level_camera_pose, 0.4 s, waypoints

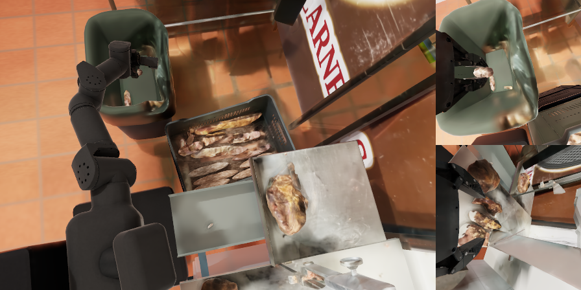R 160 1000 -480, 69 58 43, 53 -1 -85, 108. L -283 1364 717, -1 98 20, -5 20 -98, 29. Camera 1148, 9 96 25, 100 -9 0
R540750130569558543553499415108 L429841429499598520495520402029

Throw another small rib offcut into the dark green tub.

L419844428493597521497521402023
